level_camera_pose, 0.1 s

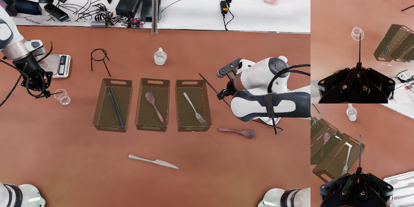R 319 827 462, -17 95 27, 84 0 54, 4. L -438 764 423, 27 86 -43, 95 -16 27, 6. Camera 961, 2 89 45, 100 -2 0
R580707366483595527584500554004 L391691356527586457595484527006

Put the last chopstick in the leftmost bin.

R569706366482594529585500553000 L390689353526586456595486529000
